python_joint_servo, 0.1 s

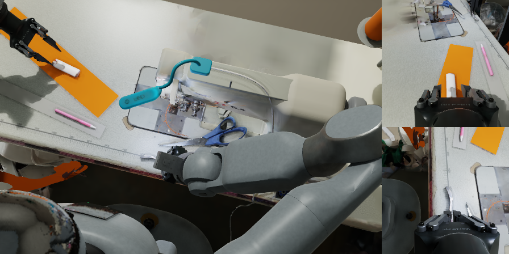R joints -157 -57 66 123 65 -22 20, 270 -38 17, 17 42 -89, 99 -8 15, 6. L joints 159 43 -66 -51 -66 -40 68, 473 312 65, -16 -65 -74, -97 24 0, 42. Camera 69 -165 1267, 24 6 -97, 23 -97 0
right.servo_j([-2.742, -0.994, 1.147, 2.142, 1.140, -0.386, 0.357])
right.gripper.move(0.006)
left.servo_j([2.776, 0.749, -1.148, -0.888, -1.151, -0.697, 1.187])
left.gripper.move(0.042)

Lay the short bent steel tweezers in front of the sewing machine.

right.servo_j([-2.740, -0.996, 1.147, 2.139, 1.141, -0.385, 0.356])
right.gripper.move(0.000)
